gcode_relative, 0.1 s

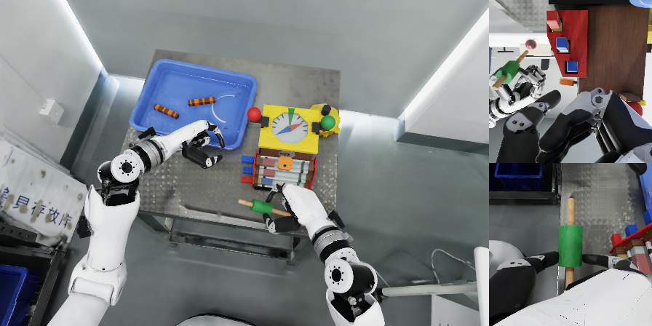R 420 -53 113, -2 73 -68, 100 6 2, 25, tips -5 112 212, -5 155 204, -15 117 145, -33 120 143, -51 125 142. L 527 75 133, 3 -97 -22, 100 3 -1, 20, tips 86 104 176, 87 156 181, 74 120 126, 90 120 117, 107 125 111. Camera 220 -48 799, 40 9 -91, 21 -98 0

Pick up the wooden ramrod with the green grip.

T1 G91 G1 X0.1 Y-0.7 Z5.9 A6.2 B0.6 C-1.1 S0.0
T2 G91 G1 X0.0 Y0.0 Z0.0 A0.0 B0.0 C0.0 S26.3
